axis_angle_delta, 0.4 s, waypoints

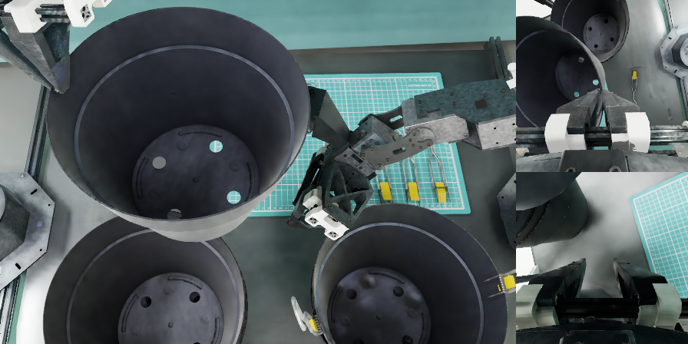R -29 -31 162, -15 59 -80, 90 -26 -36, 38. L 0 204 423, -33 -12 -94, 24 95 -20, 1. Camera -275 16 767, 45 1 -89, -1 -100 -2

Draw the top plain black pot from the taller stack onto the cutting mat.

right position: 3.2 -3.7 -1.6; rotation: -0.51 0.64 -0.57 12.5; gripper: 3.8
left position: 4.9 -2.6 -2.8; rotation: -0.05 -0.01 1.00 7.2; gripper: 0.0
